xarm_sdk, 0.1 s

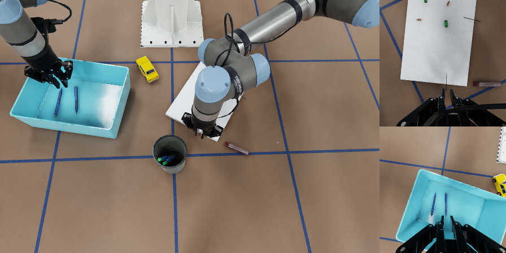R 383 -361 130, 0 0 -100, -14 99 0, 22. L 534 81 39, 0 0 -100, 47 88 0, 20. Camera 847 -9 802, -41 7 -91, 6 100 5
right.set_servo_cartesian([382.7, -360.5, 129.8, 179.8, 0.0, -172.1])
right.set_gripper_position(212)
left.set_servo_cartesian([534.3, 81.0, 39.2, 180.0, -0.2, 152.2])
left.set_gripper_position(194)

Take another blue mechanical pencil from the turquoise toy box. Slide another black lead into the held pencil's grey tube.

right.set_servo_cartesian([380.0, -358.3, 56.6, 179.8, 0.0, -172.1])
right.set_gripper_position(213)
